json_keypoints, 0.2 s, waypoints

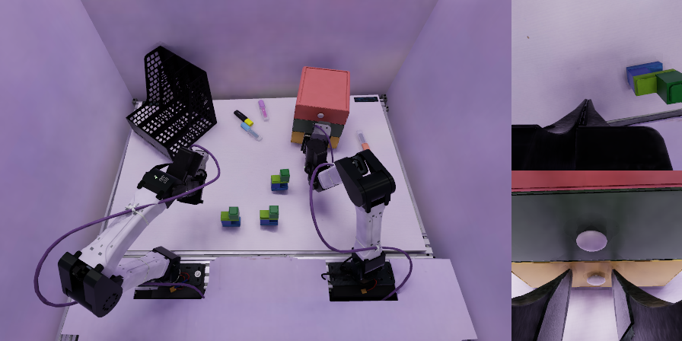R 493 -200 71, 97 -19 -13, -20 -98 -3, 41. L 206 211 149, 48 -10 -87, -20 -98 0, 0. Camera -185 8 952, 52 2 -86, 0 -100 -2
{"right": {"points": [376.1, -177.3, 86.8, 498.8, -170.2, 72.3, 486.9, -230.0, 70.4]}, "left": {"points": [149.3, 222.8, 253.8, 204.4, 201.3, 148.9, 208.4, 220.9, 148.9]}}

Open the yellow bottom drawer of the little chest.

{"right": {"points": [372.6, -178.9, 73.5, 493.9, -172.9, 50.5, 482.3, -231.2, 50.9]}, "left": {"points": [149.2, 222.6, 253.8, 204.2, 201.1, 148.8, 208.3, 220.7, 148.9]}}
